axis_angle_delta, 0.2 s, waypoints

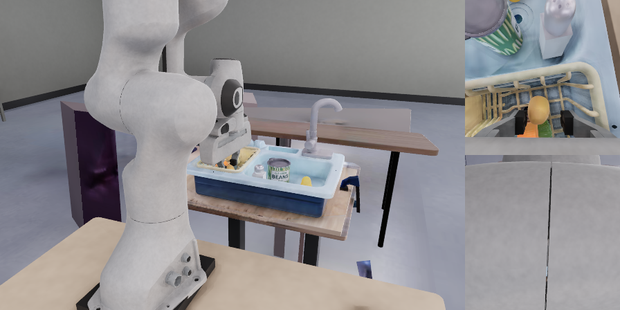R 352 11 77, 0 -1 -100, -99 17 0, 41. Camera -474 -352 467, 85 36 -37, 39 -92 -1

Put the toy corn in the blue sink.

position: 0.8 -0.1 -1.1; rotation: 0.70 0.62 -0.35 1.0; gripper: 4.2
